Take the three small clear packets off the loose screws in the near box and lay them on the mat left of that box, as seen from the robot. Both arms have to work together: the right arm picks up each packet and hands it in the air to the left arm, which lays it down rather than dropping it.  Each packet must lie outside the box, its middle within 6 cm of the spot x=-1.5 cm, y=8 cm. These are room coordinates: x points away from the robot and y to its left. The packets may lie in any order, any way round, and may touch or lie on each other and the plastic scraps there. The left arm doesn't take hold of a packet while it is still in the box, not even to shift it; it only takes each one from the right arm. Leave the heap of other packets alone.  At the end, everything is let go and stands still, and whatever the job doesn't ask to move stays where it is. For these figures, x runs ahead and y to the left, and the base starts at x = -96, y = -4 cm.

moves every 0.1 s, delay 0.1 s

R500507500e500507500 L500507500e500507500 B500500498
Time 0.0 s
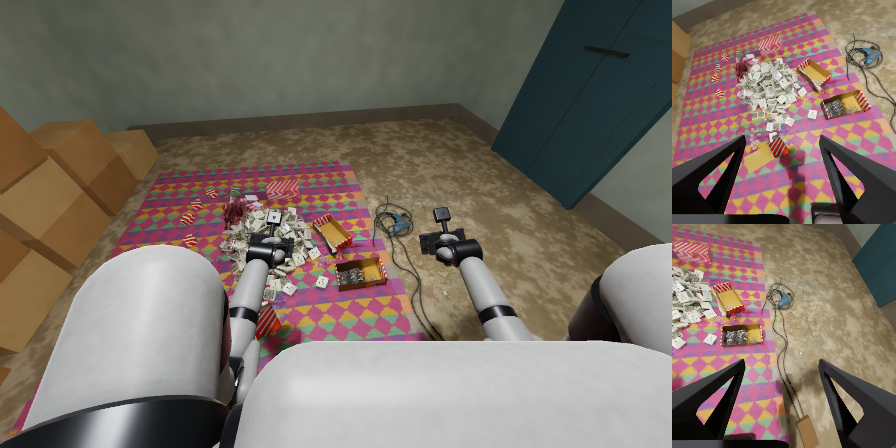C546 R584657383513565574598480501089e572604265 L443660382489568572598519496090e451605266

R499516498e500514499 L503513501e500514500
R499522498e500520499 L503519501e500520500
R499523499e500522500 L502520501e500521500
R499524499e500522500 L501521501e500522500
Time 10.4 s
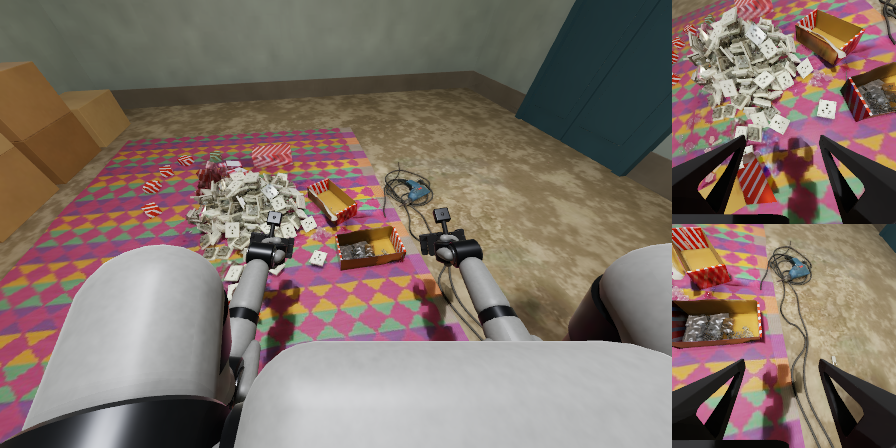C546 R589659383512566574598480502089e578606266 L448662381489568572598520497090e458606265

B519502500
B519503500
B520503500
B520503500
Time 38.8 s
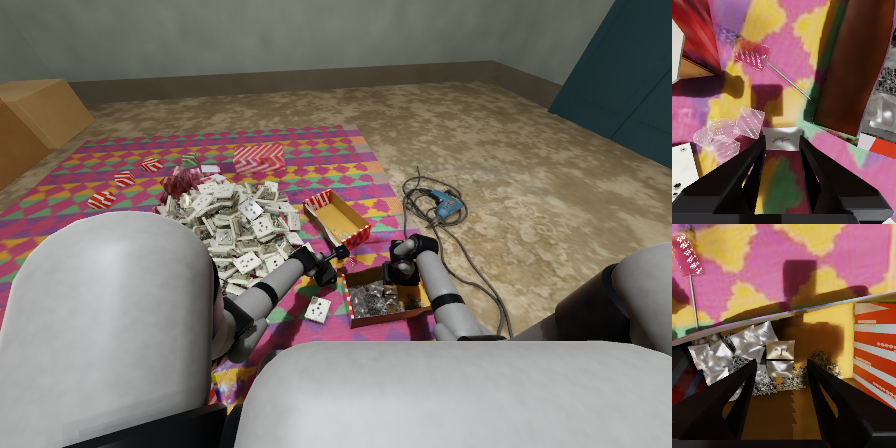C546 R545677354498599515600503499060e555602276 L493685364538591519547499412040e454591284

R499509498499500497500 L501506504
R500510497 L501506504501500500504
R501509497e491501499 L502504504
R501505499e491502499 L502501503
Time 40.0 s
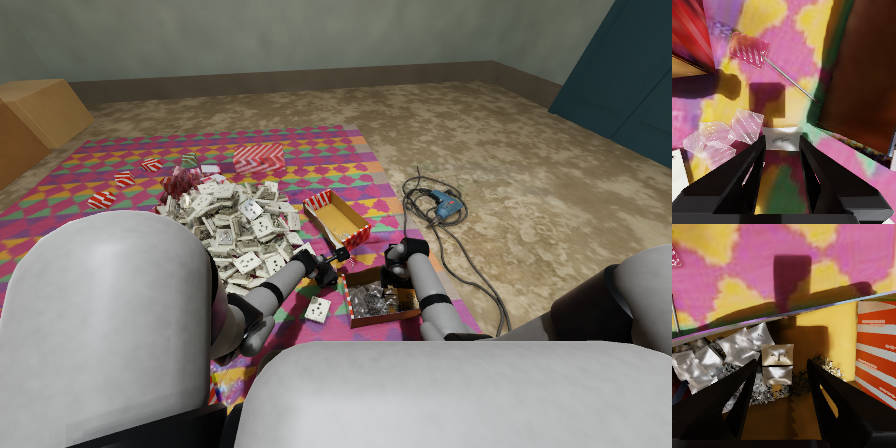C546 R545681353501599514600499498060e551602276 L493688365538591519547499412040e456591286

L501500500
L500501500500500499504
hold
hold
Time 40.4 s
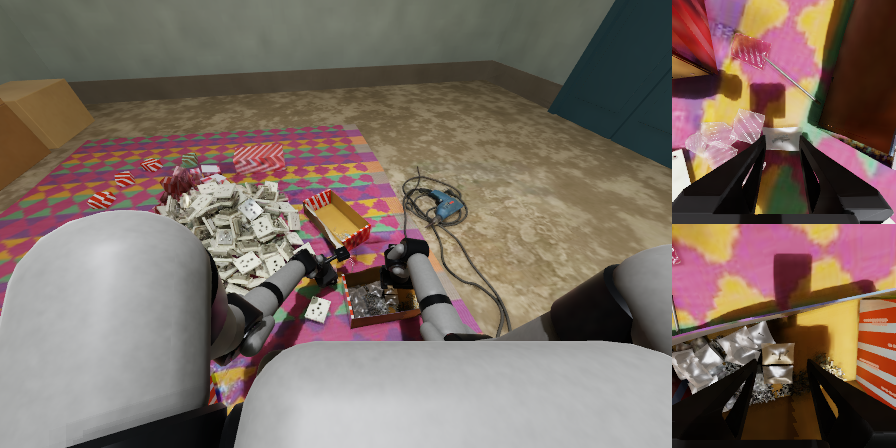C546 R545681353501599514600499498060e551602276 L494688366538590520547500412040e456591286

L500502498
L500504499499500500490
L500506499
L502504500500500500504
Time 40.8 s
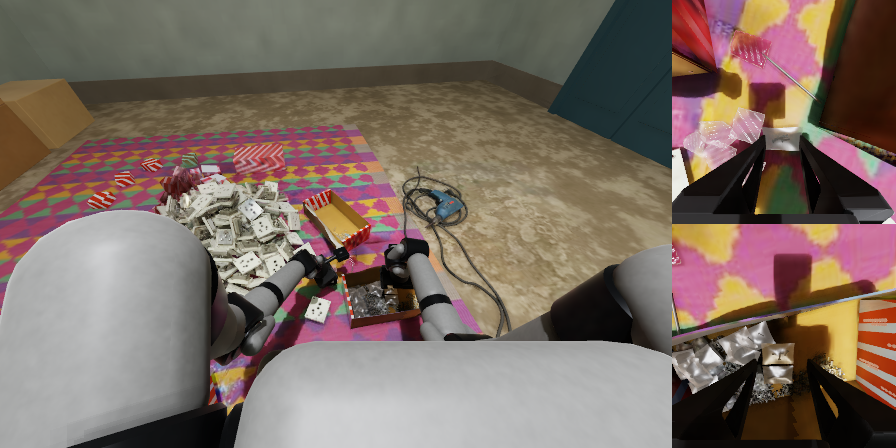C546 R545681353501599514600499498060e551602276 L493688366538590520547499412040e457591286

L500500500
L500500500
hold
L501501500500500500490
L500501499500500500516
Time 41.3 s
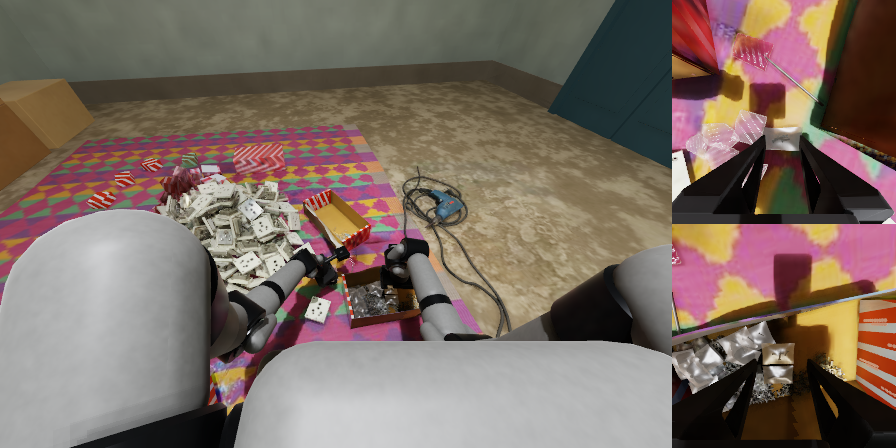C546 R545681353501599514600499498060e551602276 L494688366538590520547500412041e457591286

L500501499500500500517
L500500500500500500512
hold
L501495500
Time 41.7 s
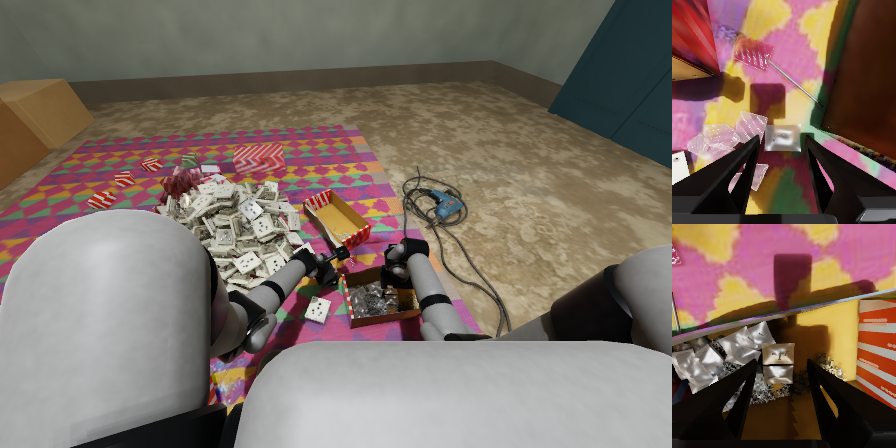C546 R545681353501599514600499498060e551602276 L494688366538590520547500412055e456591286

L500489500
L499470500
L495454498
L494470498
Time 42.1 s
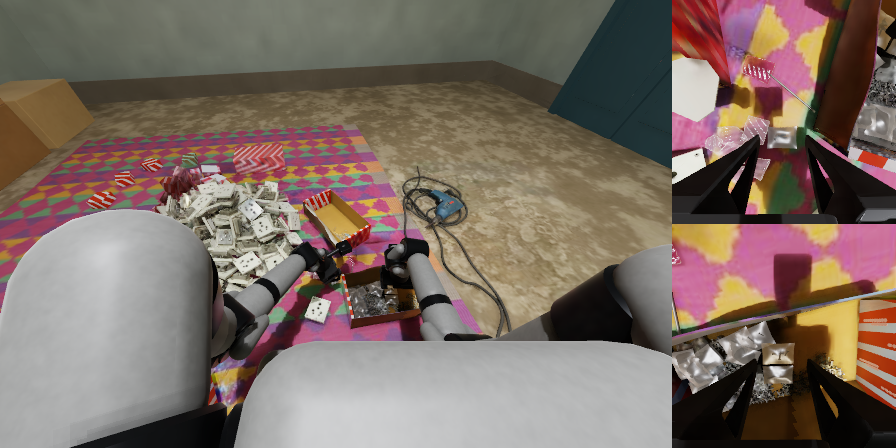C546 R545681353501599514600499498060e551602276 L496676366539590520547499412055e452590284

L491493500
L493504497
L496504496
L497504497
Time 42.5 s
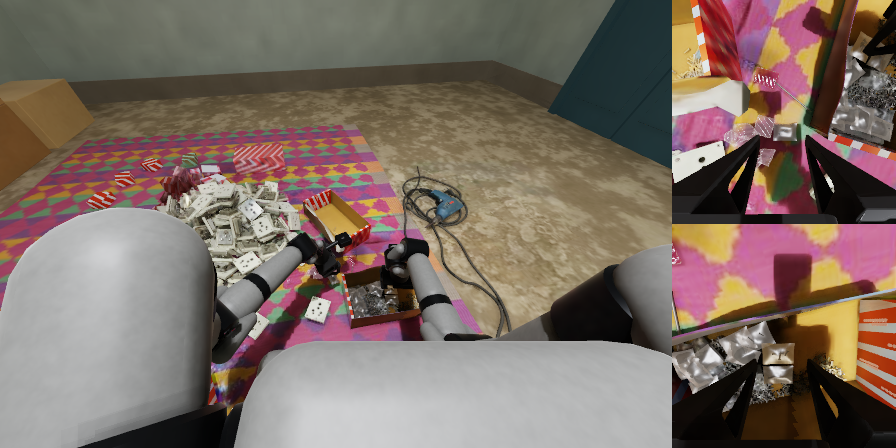C546 R545681353501599514600499498060e551602276 L495672368539590521547501412055e448588283

L497504497
L499503497
L499503498
L499503498
L499502499
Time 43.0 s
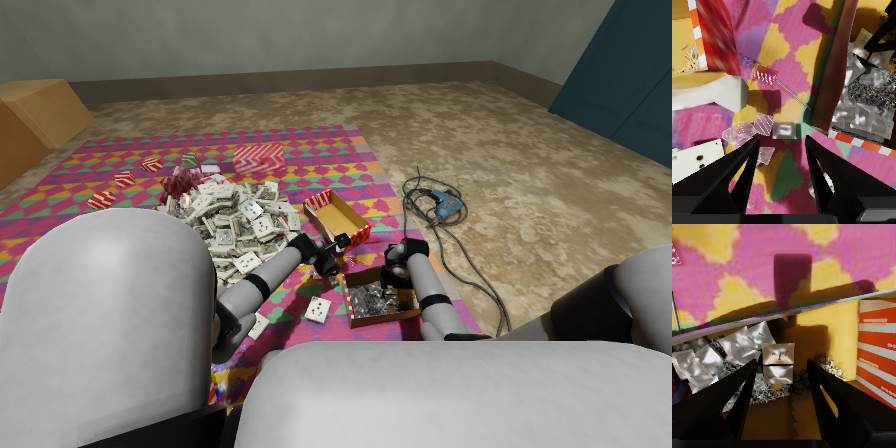C546 R545681353501599514600499498060e551602276 L494673367538590521547500412055e447588283

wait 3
R499504500500499500500
R497506500500497500500
R498505501
R501505502501498499500e494501501
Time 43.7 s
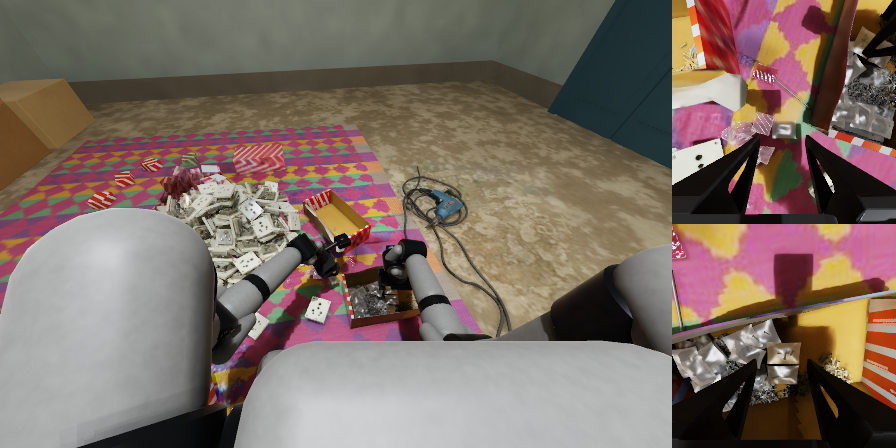C546 R543682352500599513600500501060e550602276 L494673367538590521547500412055e447589283

R503505504501497499500e493500501
R499507502
R499508501
R503506501
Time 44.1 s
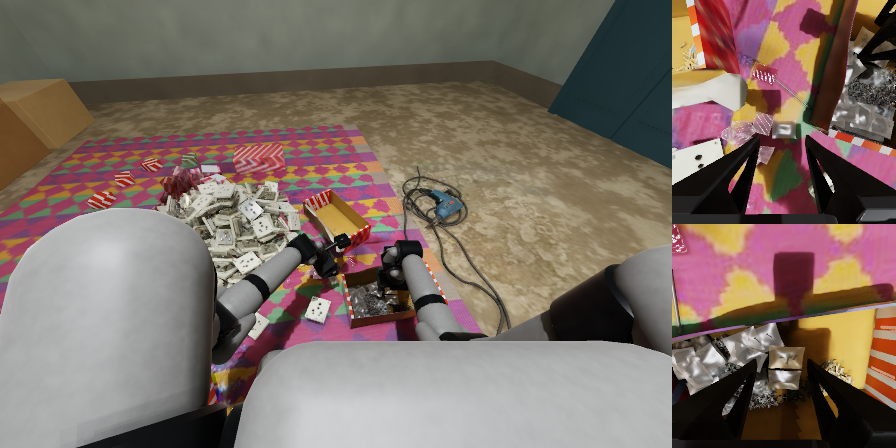C546 R542684353499599513600500504060e549602277 L494673367538590521547500412055e447589283

R504505502
R503506503
R503505503e493500501
R503503503e492500501
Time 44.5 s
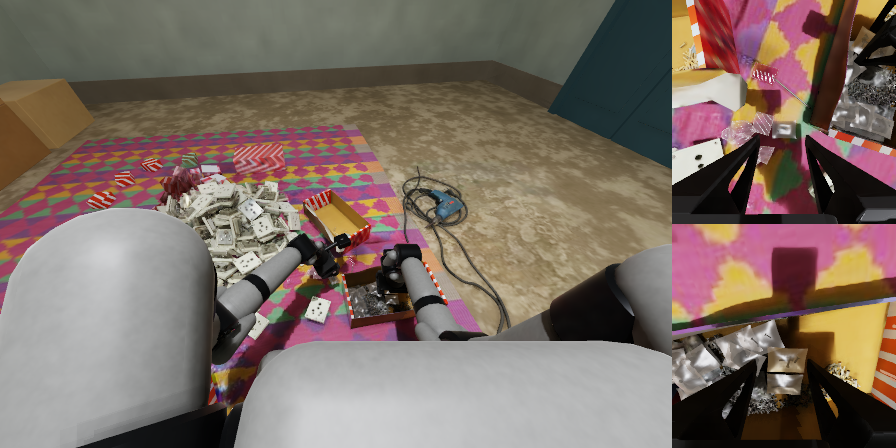C546 R543686353500599513600500504060e548602277 L494673367538590521547500412055e447589283

R500500500
R500500500
R503501501
R504501501
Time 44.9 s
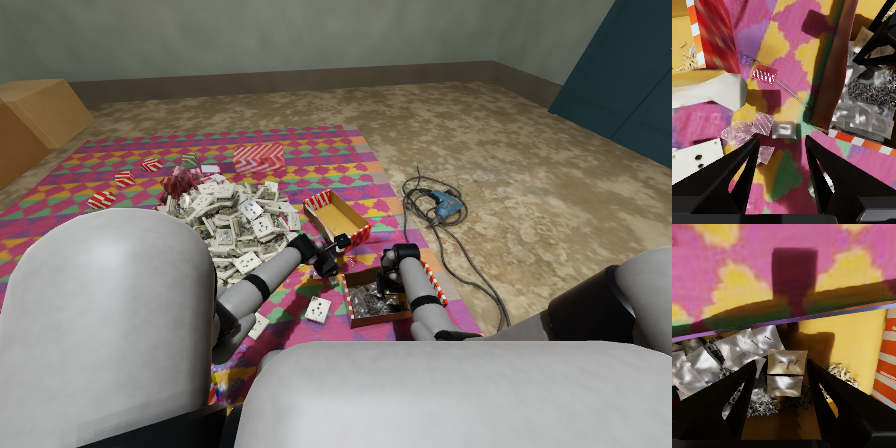C546 R543686353499599514600500503060e547602277 L494673367538590521547500412055e447589283

R503500502500500499472
R503499502500500499472
R503499502500500499484
R503500502500500499493
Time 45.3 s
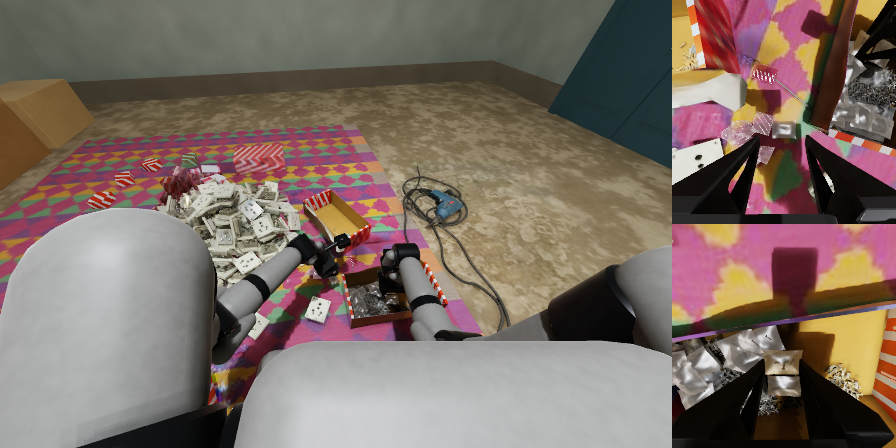C546 R542686353499599513600500503039e546602277 L494673367538590521547500412055e447589283

R503494502500500499494
R504488502500500499494
R503477502501500499504
R501470501
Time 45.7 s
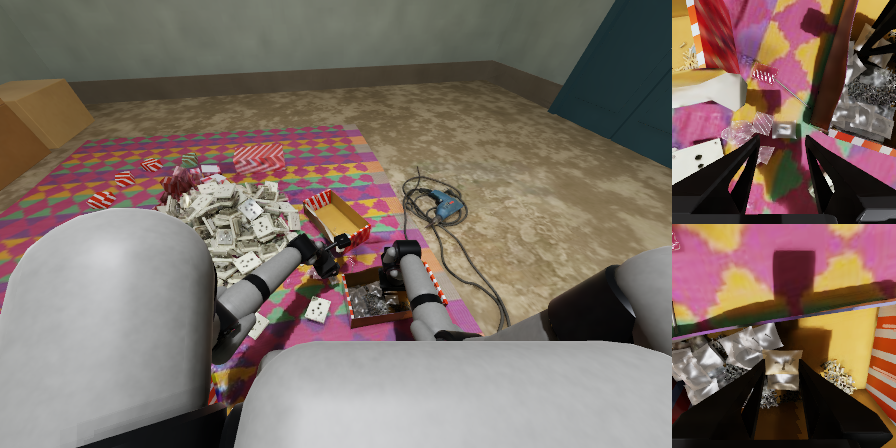C546 R543681354500599514600500503039e546602276 L494673367538590521547500412055e447589283

R502483498
R503499497
R503505496
R502504497
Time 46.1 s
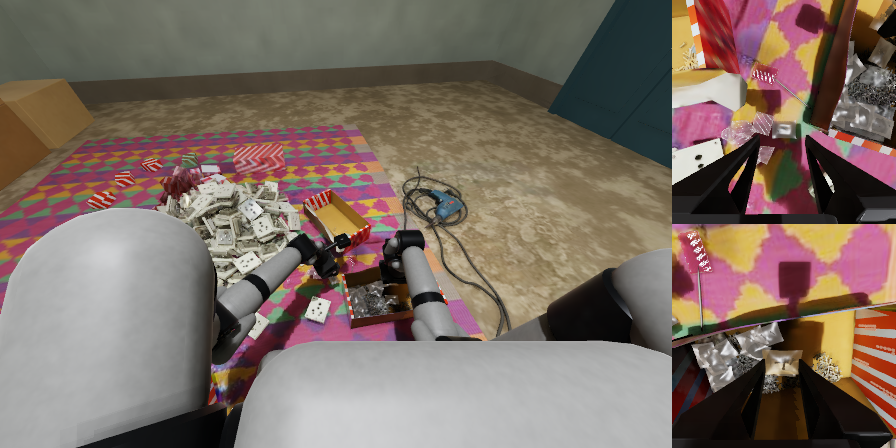C546 R543675354499599514600500503039e546602275 L494673367538590521547500412055e447589283

R502503498
R502503498
R501503498
R500502499
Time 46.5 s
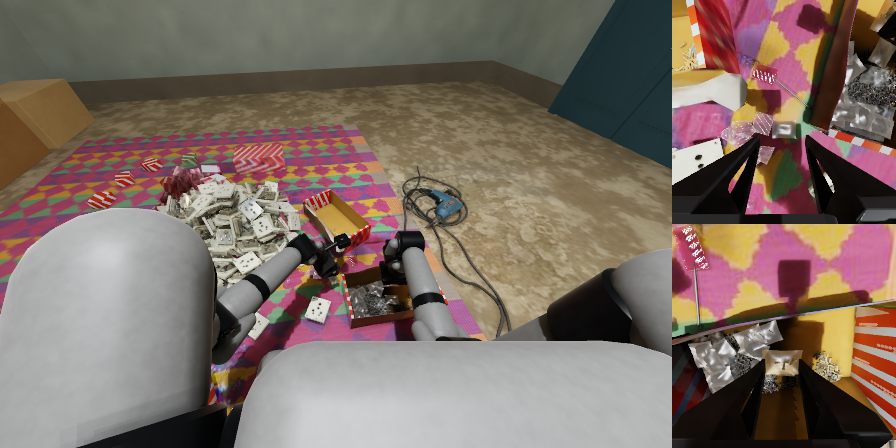C546 R543676354500599514600500503039e547603275 L494673367538590521547500412055e447589283

hold
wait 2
R500501500500500500490
hold
R500494502501499509504 L500493497502503494500
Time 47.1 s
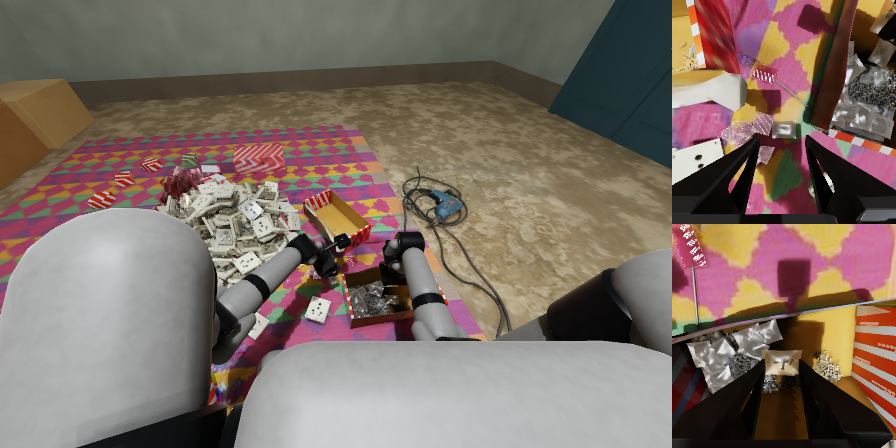C546 R543676354500599514600500503039e548603274 L494673367538590521547500412055e446589282

R500486503501499517500 L500486493505505488500
R504481503502498519490 L496484490506506486505
R503480505503499518490 L495486488505506487505
R500482502502499519504 L499486488505507487505
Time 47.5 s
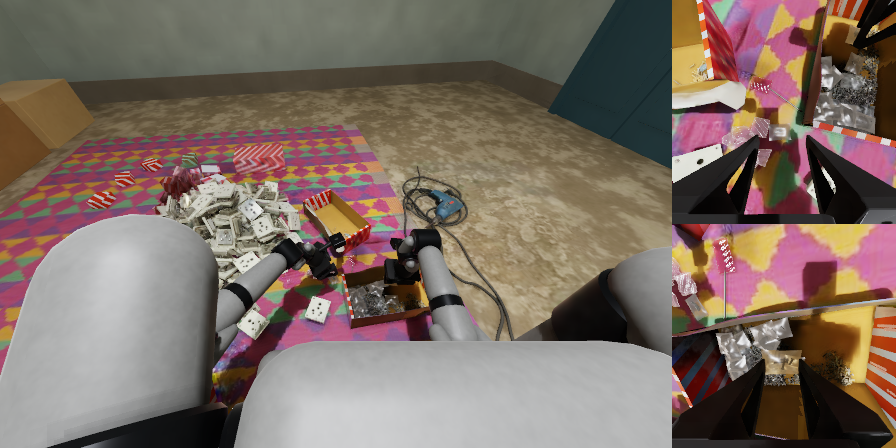C546 R542671353474595515597525506039e556603273 L494667363555580522539499408059e440589276

R497483499501498519500 L502484489505507486500
R495482498502498519500 L503484488505506486500
R493482497502499519500 L503485487506506486500
R490484493502499520500 L506486486506507486500
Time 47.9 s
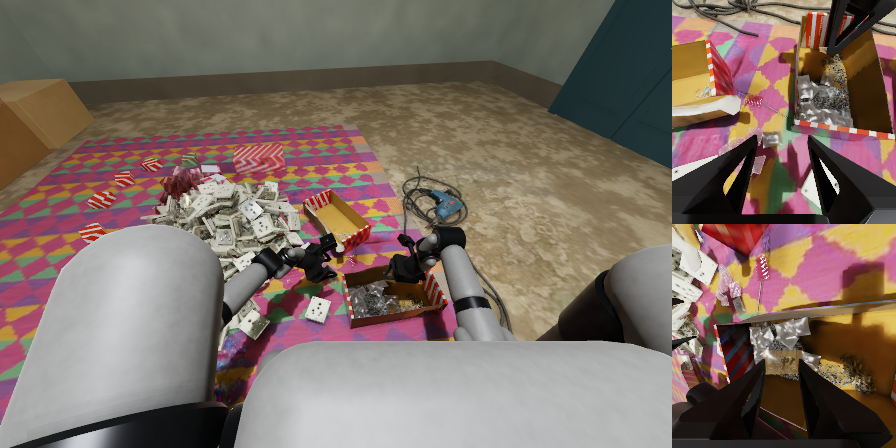C546 R539663353448584516585551508039e564603270 L495660359572565522530499405061e435590270

R487486490502498520500 L506487486505507486500
R487487488501498519500 L508487486505506486500
R487486489502499519500e518500488 L508488486505506486500
R486485490502499520500e519499488 L510490483505506486505
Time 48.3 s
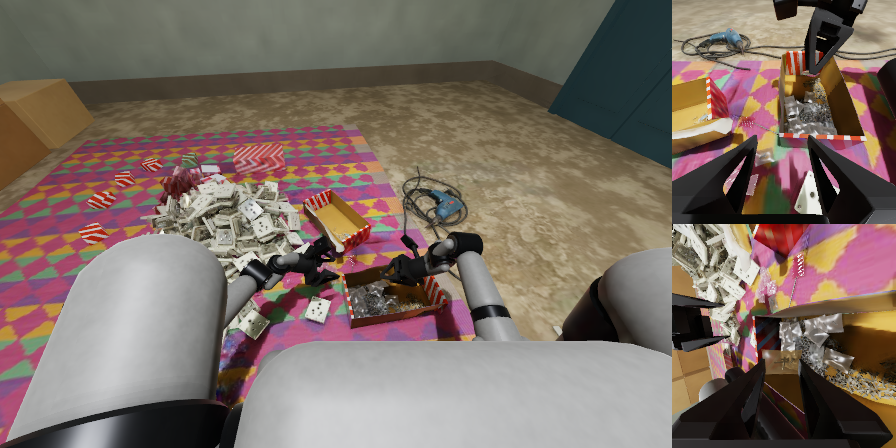C546 R531656348425564516565575511039e570604266 L498654353586548519520502402061e434591266

R490488488501499518500 L511489484505506486505
R487487488501499520500 L512488484505506485500
R486486489502499520500 L513487486506506485500
R487487489502499520500 L514487486506506485500
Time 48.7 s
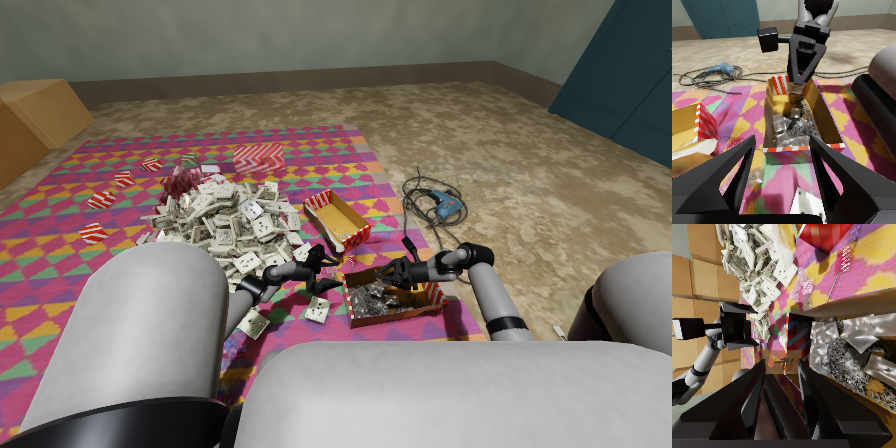C546 R526650344410541516543589514039e575603262 L502650346595529513512506401065e436594263

R486487488501498520500 L514487486506506485500
R486487487501498520500e511498494 L514487487506506485500
R485486488502498520500e509498495 L514486487505506485500
R488487488501499519500 L514485487505506485505
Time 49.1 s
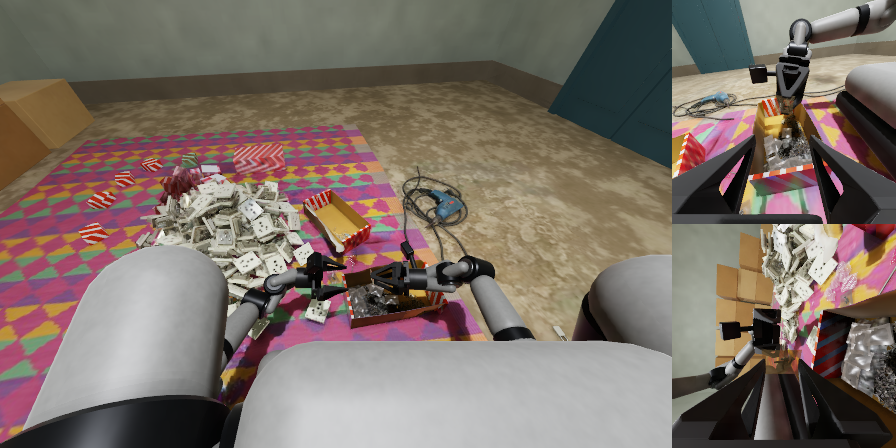C546 R521644340402513514516597517039e578603260 L506645339600509505504512401065e442598263

R487486488501499520500 L513486487506505485505
R491492492501499512500 L508492494504503491500
R497498497500499504500 L512496500501500496500
L514497503
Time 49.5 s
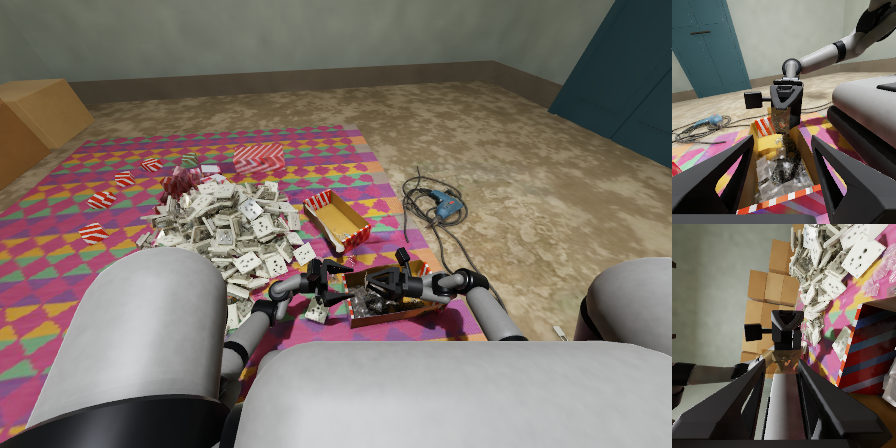C546 R517641336401496513498599517039e578603258 L510642336600496500501516401070e447601263

L516497503
R501498502 L515497501e502500505
R501498502 L512497502e501499505
L509498503
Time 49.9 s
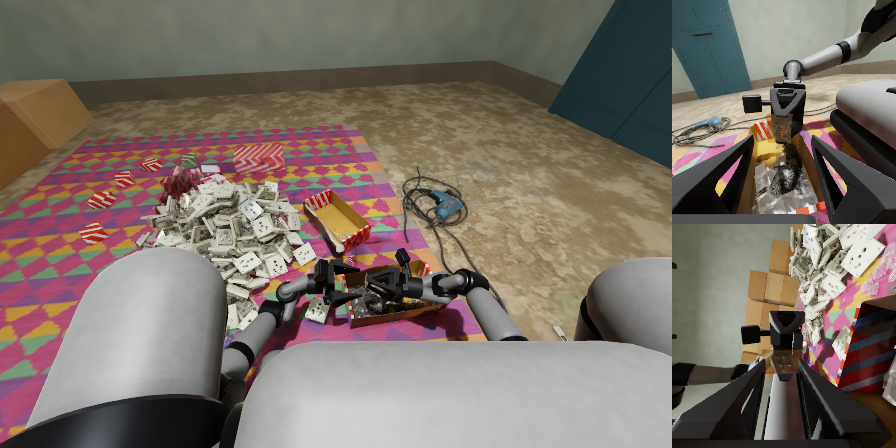C546 R517641336401496513498599517039e578603258 L516643334600494499500514401070e448601263

L506496507
L507497505
L507497505
L508497504
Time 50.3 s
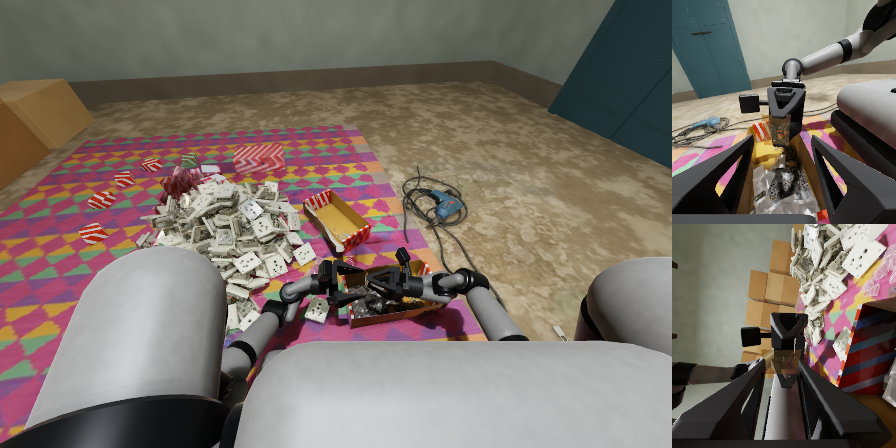C546 R517641336401496513498598517039e579603258 L517643335600495501501515401070e448601264

R500501500500500500490 L505497504501500500460
L504497503501500500460
R500501500500500500504 L502497504501500500465
L503498500501501500485
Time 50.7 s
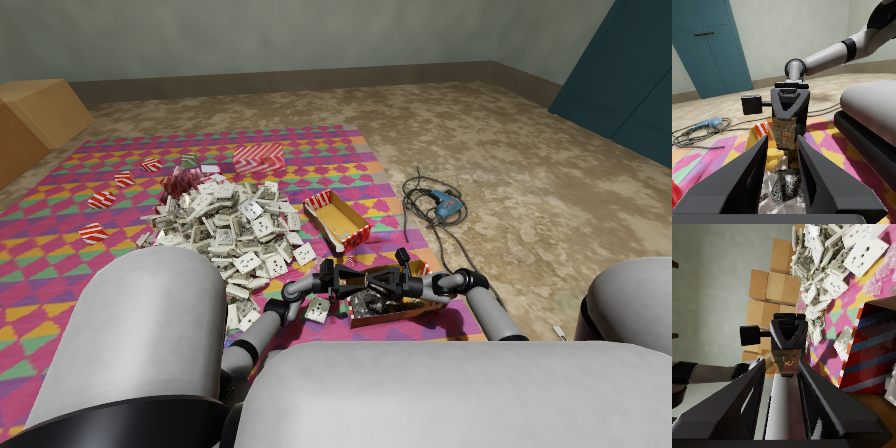C546 R517641336401495512497598517039e579603258 L518642337600495502503516401029e449601264

R500501501501501499490 L503498500501501500492
L503499499501501500494
R501502501500500499504 L503499499501501500494
R501502501 L503499500501501500494
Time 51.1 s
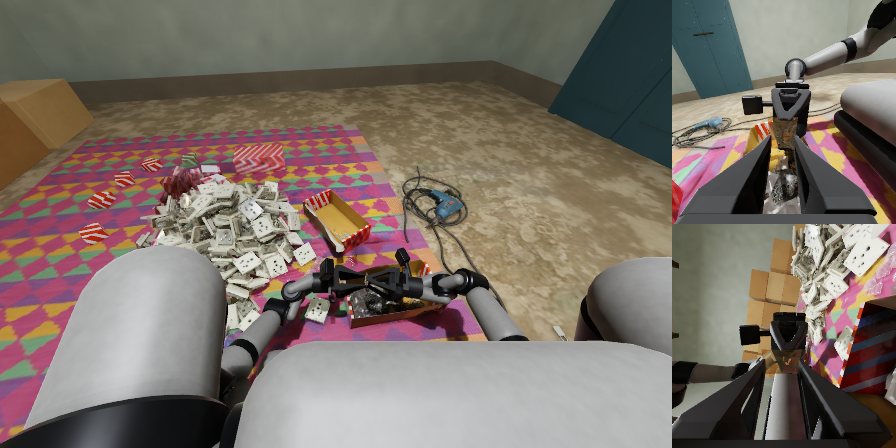C546 R517641336401495512497598517039e579603258 L518642336600495502502516401027e449601265

L503499500501501499504
R499500501500500500490 L502499499
L502499499
R499500500500500500504
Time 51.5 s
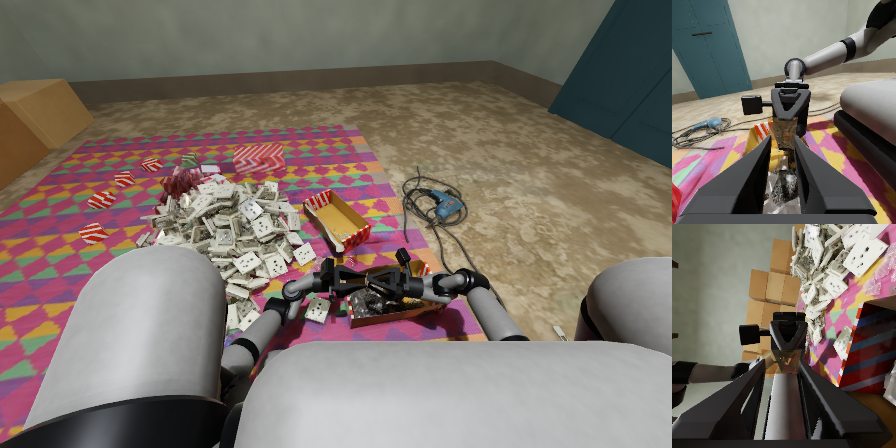C546 R517641336401495512497598517039e579603258 L518642337600496501502516401027e449601265

hold
R499501500500500500522
R500502500500500500522 L500499500
R506501500505496494496 L491500503497496507500
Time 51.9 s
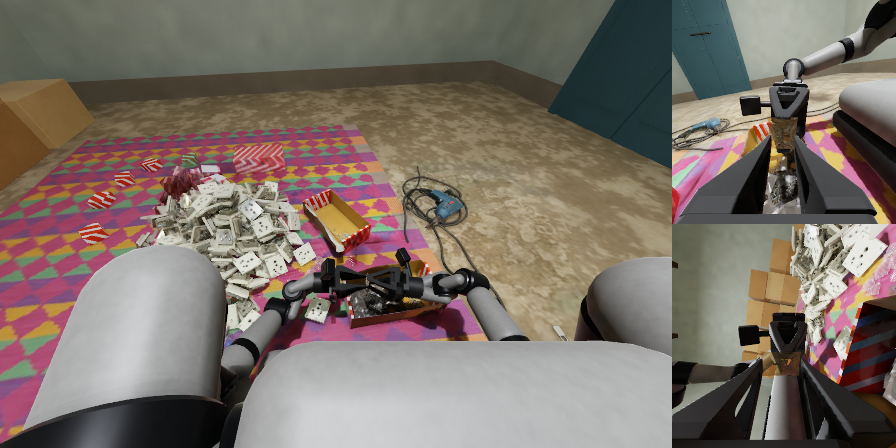C546 R517641336401496512498598517058e580602259 L519642336600495499500517401027e447600264

R511501499509491490487 L479503505494492515500
R516507499511489485492 L472510506494491518500
R520513500510490484500 L470516511493489519500
R525516502510490483500 L467520515492488520500
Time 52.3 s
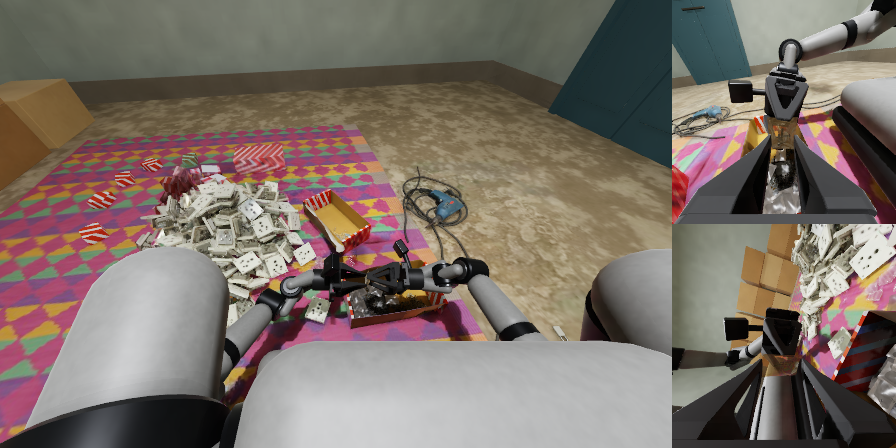C546 R520641337400510500509594532045e585598263 L515643338599515509507509401027e437596261

R519512502510489485500 L470517511493491520500
R511507503511489488500 L477515512494491519500
R512508503510489488500 L479514514494491518500
R515509502510489487500 L477516514494491518500
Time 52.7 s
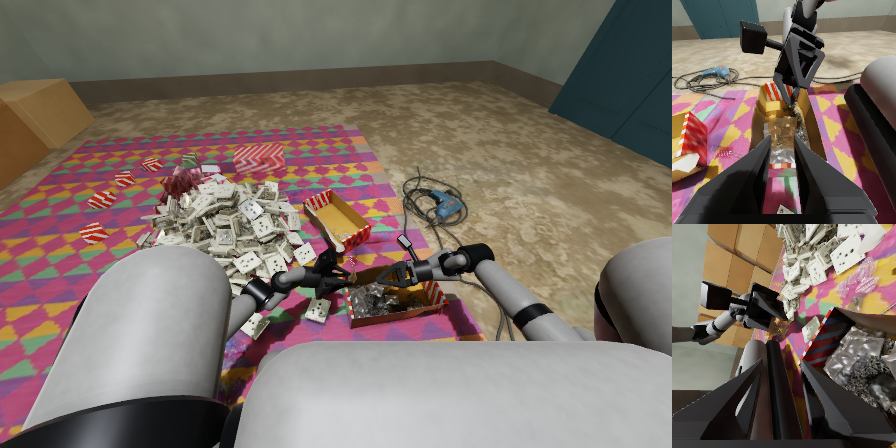C546 R526646338405530489522585548045e590592268 L506649342590540517518502402027e429589260

R515509503510489487500 L477516515494491519500
R514510503510489487500 L478514516494491519500
R512510503510489487500 L478514516495492518500
R513511503510490487500 L477513516495492518500
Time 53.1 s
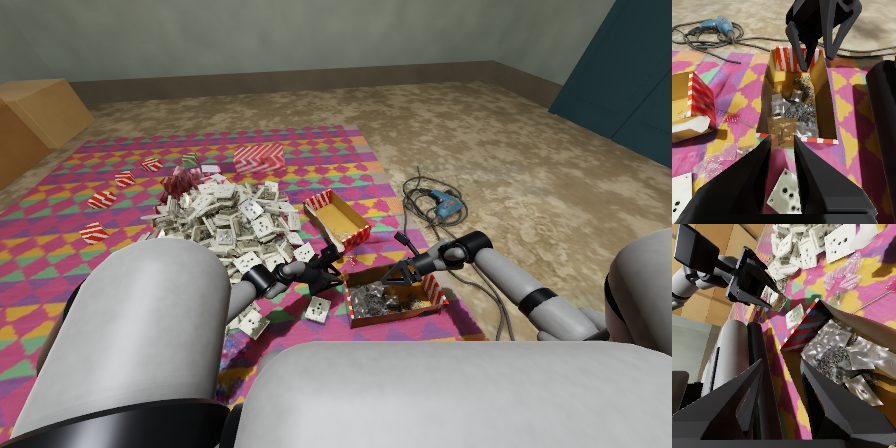C546 R531649340415550482528571564045e594587273 L499655346575563521528498404027e426585263

R513512503510490487500 L478513516494491518500
R512513502510489487500 L480512517495491518500
R511513503510489487500 L483510518496491518500
R511513503510490487500 L483513516495491518500
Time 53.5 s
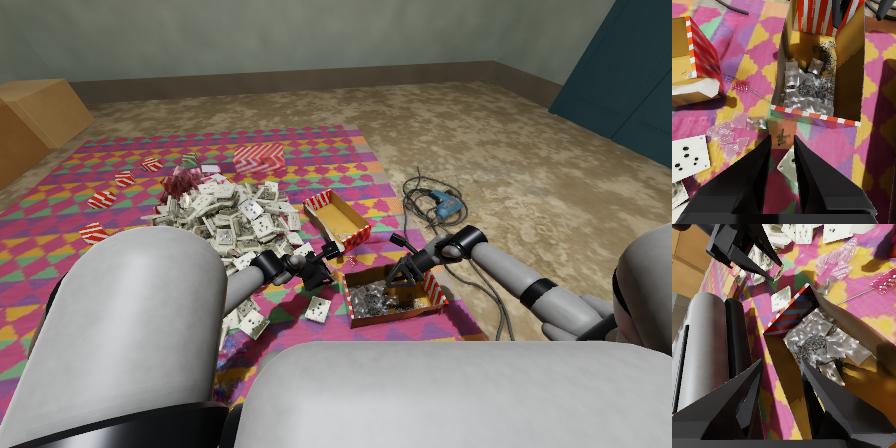C546 R535654341429567478528556578045e595584275 L492661350553582521539498408027e428583269

R511514503511490486500 L483514515495491517500
R510514502511489486500 L486514515498494510500
R508513503510489487500 L489515514500498504500
R509513503510490487500 L488519510
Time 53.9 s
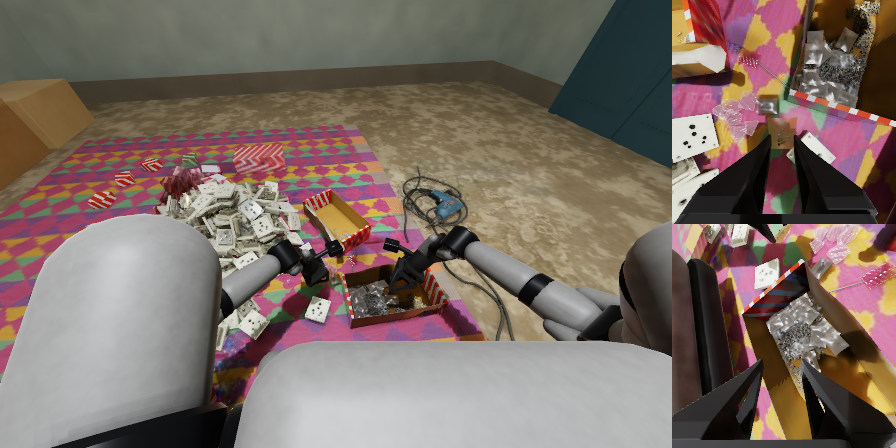C546 R538660342446582481525538589045e595581277 L487667354539590519546499411028e433584275

R509514503511490487500 L491519509500499500490
R507515501511489487500 L496518509
R506515500510489487500 L497521506
R505515501510489487500 L500523504
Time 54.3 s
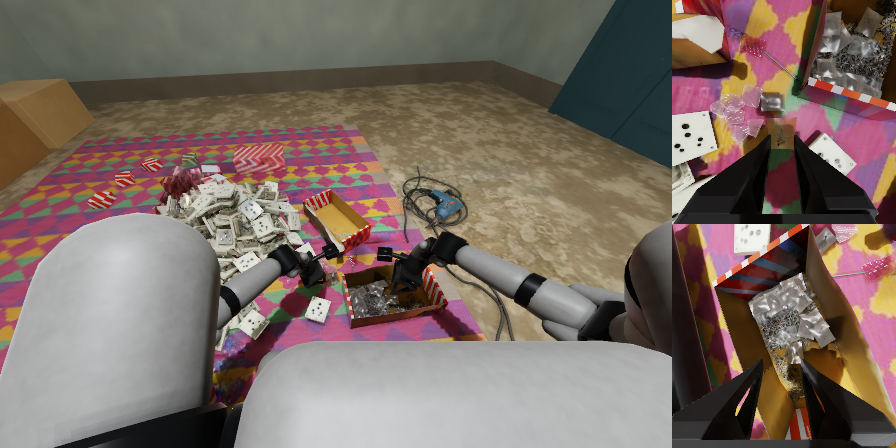C546 R541666343465593487516519597045e595580278 L485675357539590520546500411028e437587277

R505515502511490487500 L500524503
R503518502511490487500 L502525501
R501521500510490487500 L503526501
R500520499505494493500 L502520502
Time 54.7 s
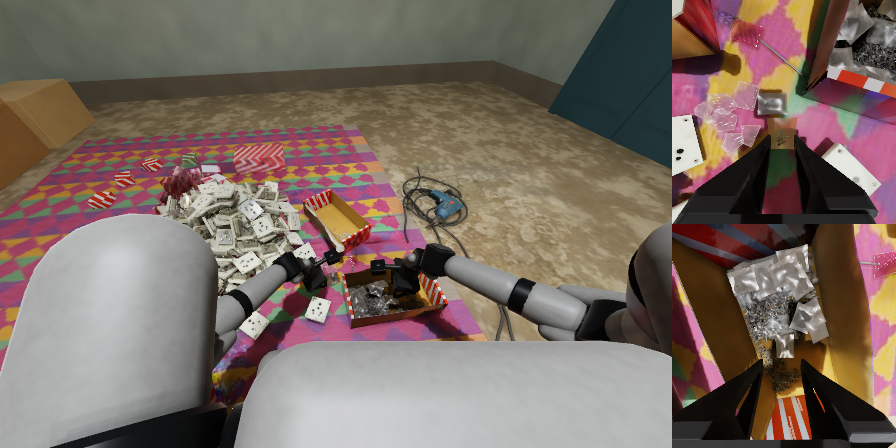C546 R543673344484599499503501600045e593580279 L486684358539590520546500411028e443589278

R500516500501498498500 L500513501
R502513501 L498507501500499501515
R500512499 L496505501500499501515
R498511497 L496502501500498501512
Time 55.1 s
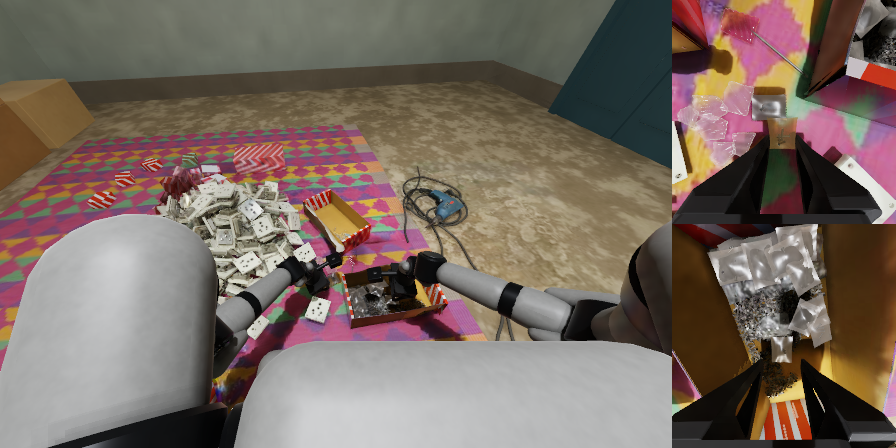C546 R543677345486599500501500600045e591582280 L488687358539590519545500411041e446591280

R500511497 L495499501
R501508498 L494490500
R501507498 L492482499
R500506497 L487482498
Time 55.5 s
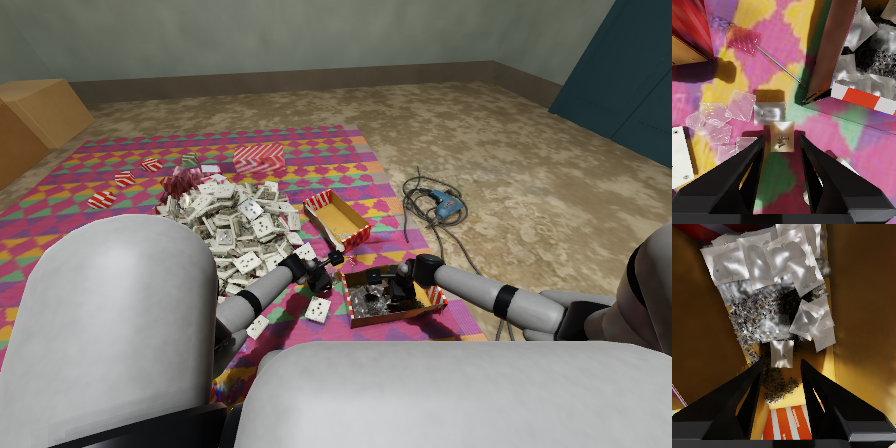C546 R543680345486599500501500600045e589583280 L490682358540589520545500411043e444590279

R500505497 L485486498
R500504497 L487489498
R501504498 L490490500
R501504498 L491492501
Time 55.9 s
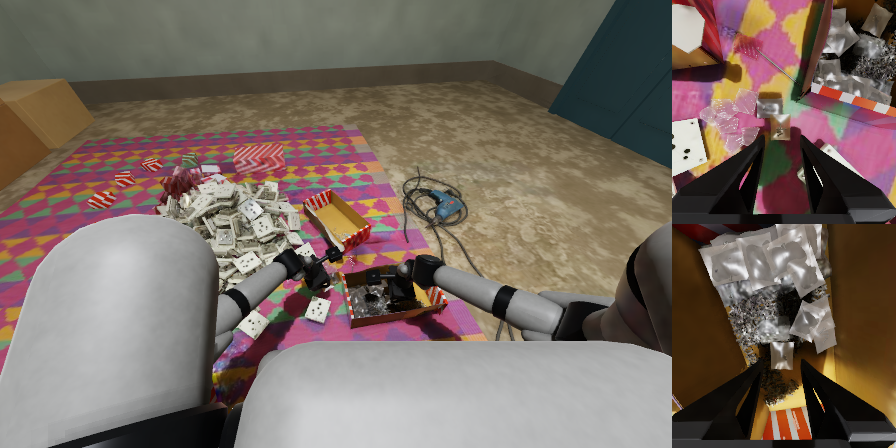C546 R542680345485599500501500600045e589584280 L488677357540590520546499411043e439588277

R501504497 L491493501
R500503498 L491494501
R500502499 L491494501
L491494501
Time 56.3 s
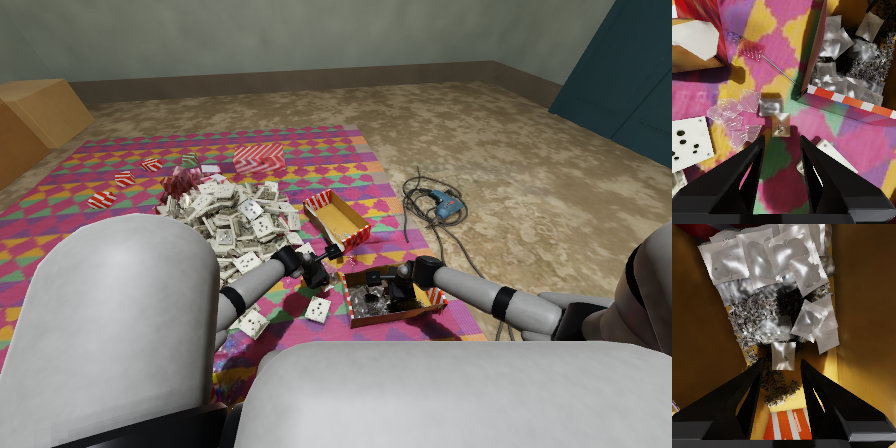C546 R543681344486599500501500600045e589584280 L487673357540590520546499411043e437587277

L492495501
L492498501
L493500501
L493501501
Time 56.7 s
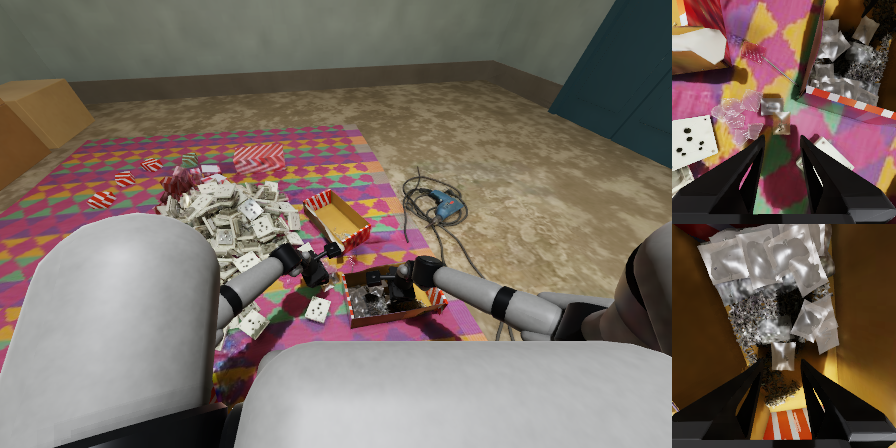C546 R543681344486599500501500600045e589584280 L487672357540590520546500411043e436586276

L493501501
L495501502
L497501502
L498501501
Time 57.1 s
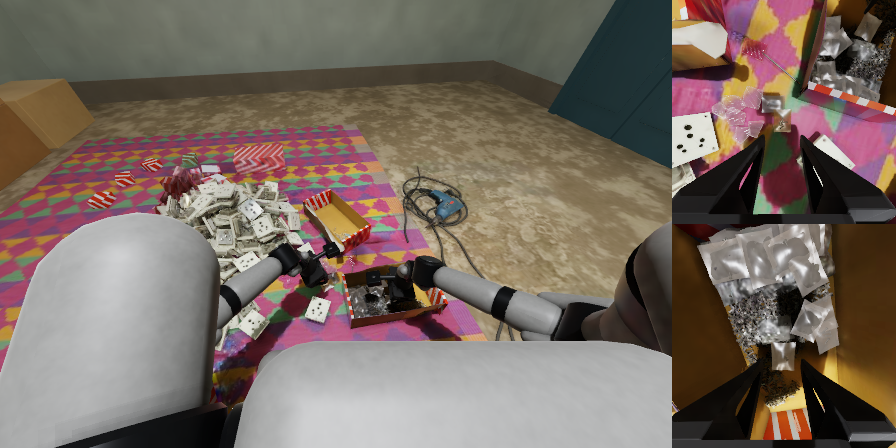C546 R543681344486599500501500600045e589584280 L486672357539590520546500411043e436586276

hold
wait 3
R502504500
R503507500
R503506500
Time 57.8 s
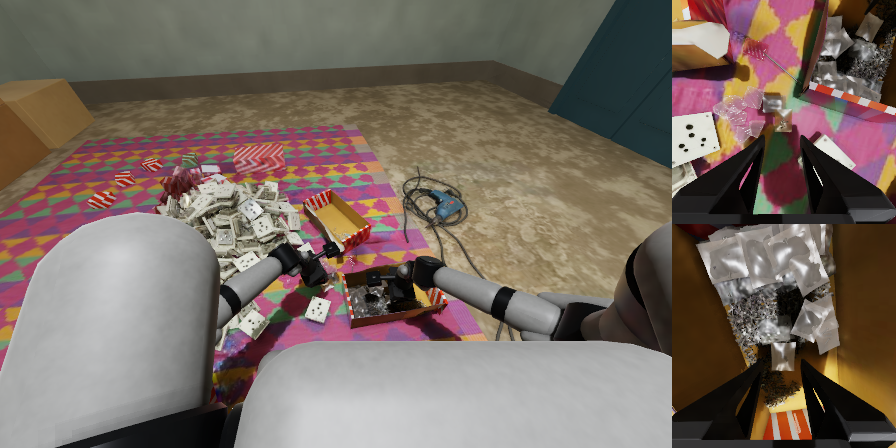C546 R544682344486599499501501600045e588584280 L485672357539590520547500412043e436586276

R500506501
R499506502
R499506502
R500506501
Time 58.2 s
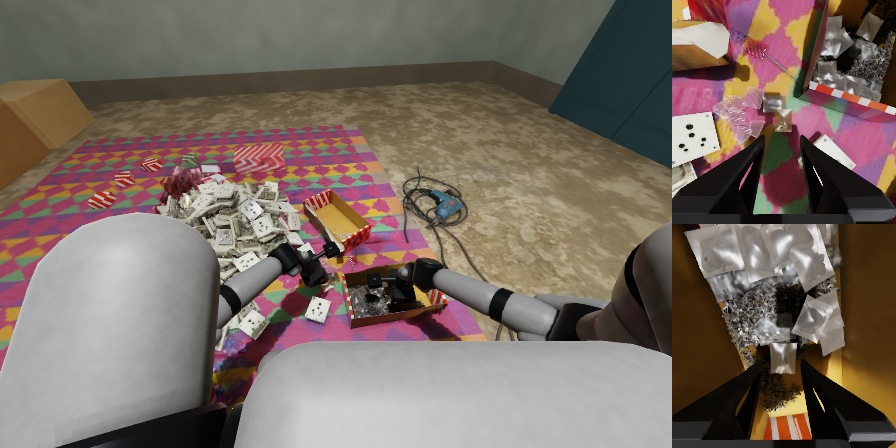C546 R544684344486599499501501600045e587585280 L485672357538590520547500412043e436586276

R500507501
R500506501
R499504501
R499503501
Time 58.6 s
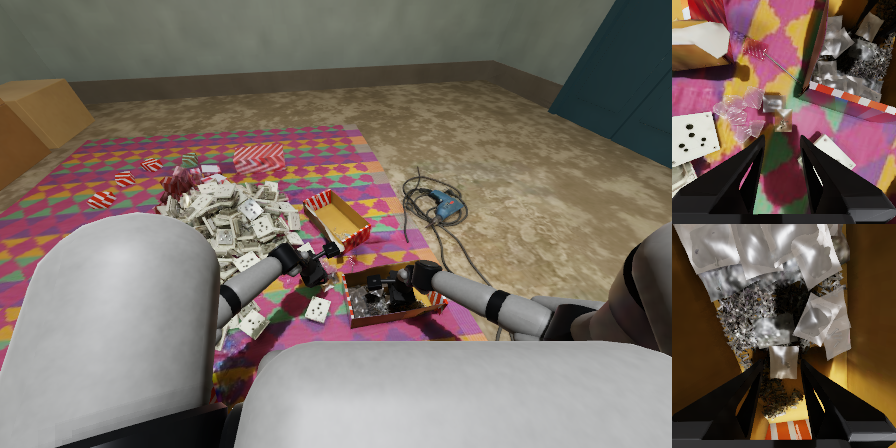C546 R544686344486599499501501600045e586586280 L485672357538590520547500412043e436586276

R499502502
R500503501
R500500500
R500500500
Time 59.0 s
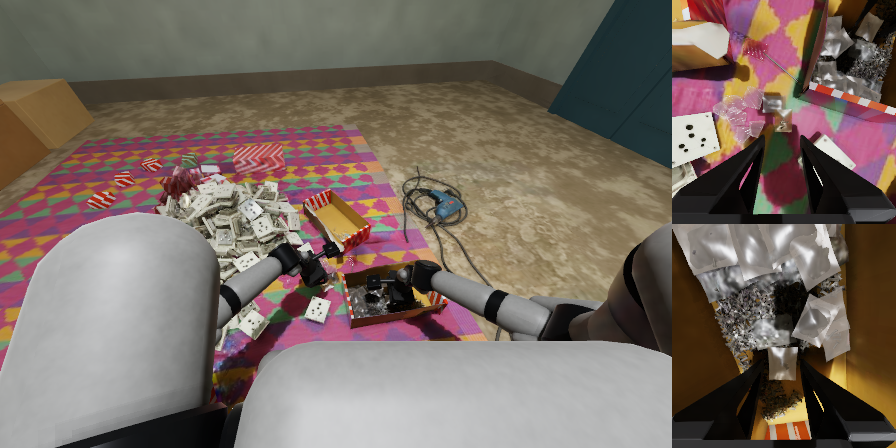C546 R543687344486599499501501600044e586586280 L485672357538590520547500412043e436586276

hold
R501500500
R501499499
hold
R501499500500500500475
R503500500500501500475
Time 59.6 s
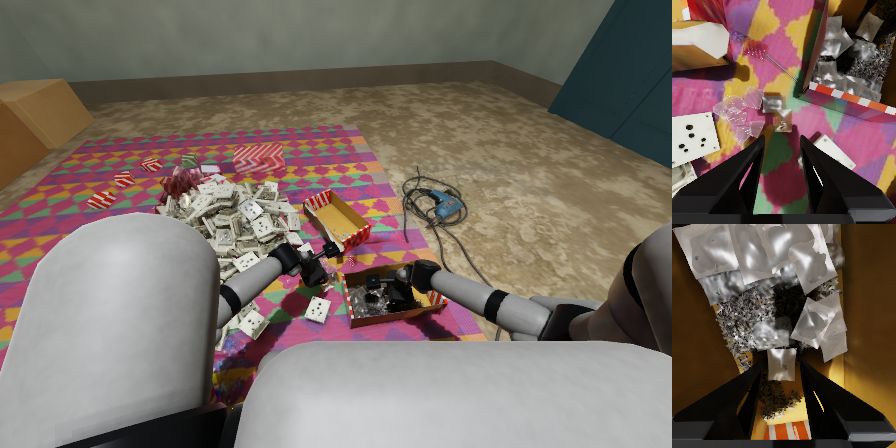C546 R543686345485599500501500600033e586586280 L485672357538590520547500412043e436586276

R502500500500501500487
R502500499500500500493
R501495499500500500493
R501489500500500500493
